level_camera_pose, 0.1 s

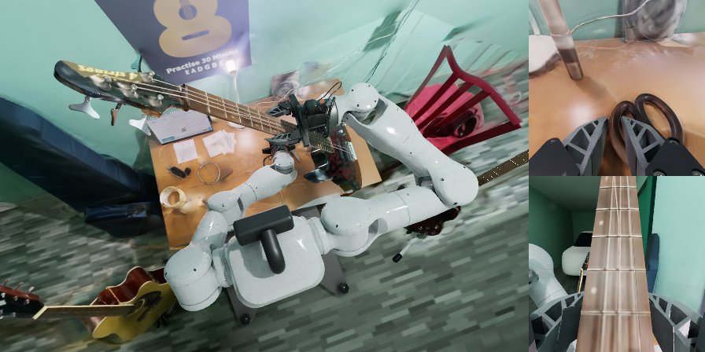R 4 689 302, -97 4 -25, -25 1 97, 53. L 47 1235 492, -11 61 78, 99 0 14, 14. Camera 1245, -1 97 24, 100 1 0
R501672326403504475475501597053 L512809373489561578599500514014

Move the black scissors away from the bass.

R501671326403504476476500597012 L512809373489561578599499514000
